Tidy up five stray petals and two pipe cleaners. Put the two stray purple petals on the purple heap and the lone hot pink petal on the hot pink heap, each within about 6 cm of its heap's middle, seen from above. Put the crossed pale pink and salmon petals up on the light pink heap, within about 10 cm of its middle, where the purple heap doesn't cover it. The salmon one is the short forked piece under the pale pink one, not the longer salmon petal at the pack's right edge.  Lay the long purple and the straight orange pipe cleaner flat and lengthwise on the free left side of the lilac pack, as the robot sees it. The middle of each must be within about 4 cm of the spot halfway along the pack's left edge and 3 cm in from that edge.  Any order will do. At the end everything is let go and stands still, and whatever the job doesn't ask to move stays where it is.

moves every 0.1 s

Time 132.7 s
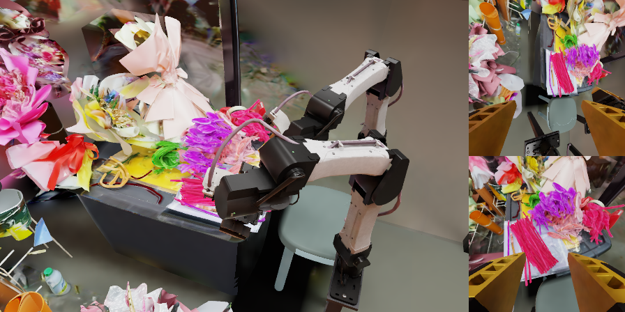C543 R524679450434558549557496582059 L498657379457577548529461587094

hold
hold
hold
hold
hold
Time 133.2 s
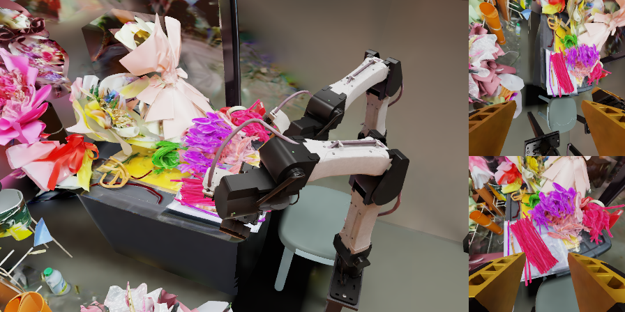C543 R524679450434558549557496582059 L498657379457577548529461587094

hold
hold
hold
hold
hold
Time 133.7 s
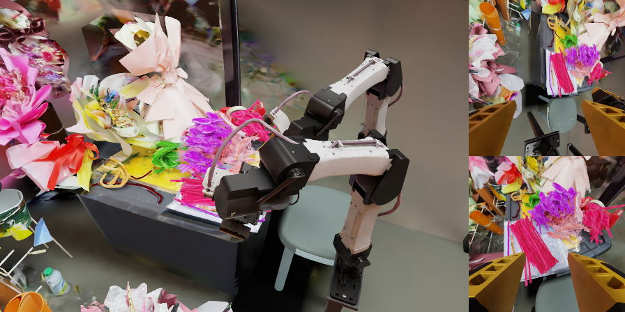C543 R524679450434558549557496582059 L498657379457577548529461587094

done
